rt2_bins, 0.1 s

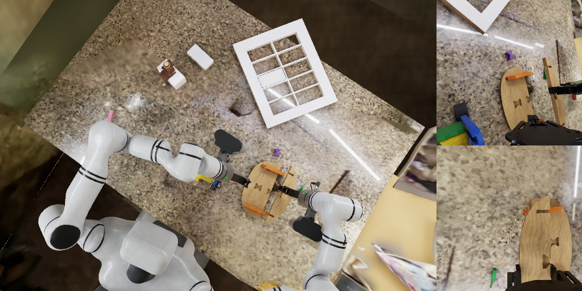R 371 -293 95, -2 20 -98, -3 98 20, 50. L 338 -141 146, 10 -50 -86, -14 -86 49, 3. Camera 292 -54 1163, 10 5 -99, 48 -88 1

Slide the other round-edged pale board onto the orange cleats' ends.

0 128 123 120 118 127 131 223 128 129 117 139 125 125 244
